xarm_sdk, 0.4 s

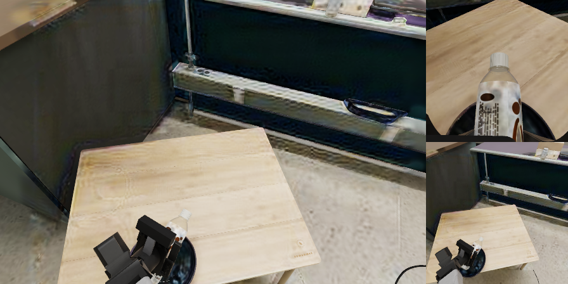R 394 174 113, 70 -40 -60, -54 -84 -6, 59. Camera 151 71 856, 65 -6 -76, -6 -100 3
arm.set_servo_cartesian([394.5, 174.5, 112.8, -174.2, -53.3, -37.2])
arm.set_gripper_position(680)

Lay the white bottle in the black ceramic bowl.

arm.set_servo_cartesian([393.1, 174.9, 97.8, -174.4, -53.6, -37.2])
arm.set_gripper_position(219)
